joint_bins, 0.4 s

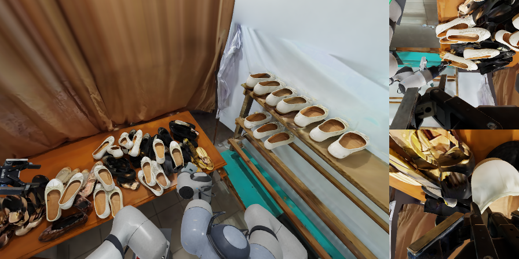R joints -50 -53 102 -147 -19 193 81, 428 124 136, 79 10 -61, -18 98 -7, 9. L joints -37 -63 72 -85 14 63 89, 174 693 465, 36 -61 -71, 86 51 0, 88. Camera -129 70 1092, 68 -2 -73, 0 -100 3

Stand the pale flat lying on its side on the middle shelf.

136 135 120 128 130 121 120 0 128 128 128 128 128 128 128 255
